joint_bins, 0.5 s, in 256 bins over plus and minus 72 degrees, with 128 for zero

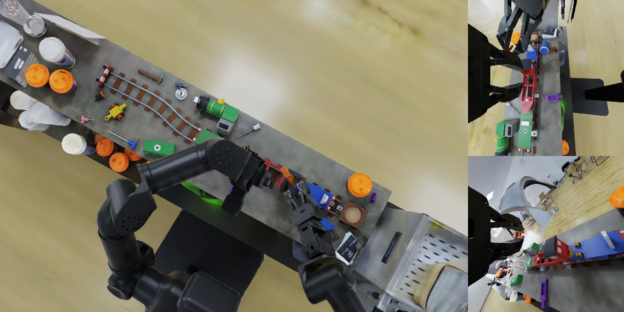R joints -135 -59 118 -128 99 -31 -2, 498 -52 248, 56 61 -56, -82 33 -46, 20. L joints 35 159 42 -83 33 -49 -55, 447 29 248, 4 -27 -96, -4 96 -27, 34. Camera 389 102 1438, 6 4 -100, 52 -85 0

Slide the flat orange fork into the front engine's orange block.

146 125 129 155 189 182 82 0 120 125 145 103 74 133 144 91
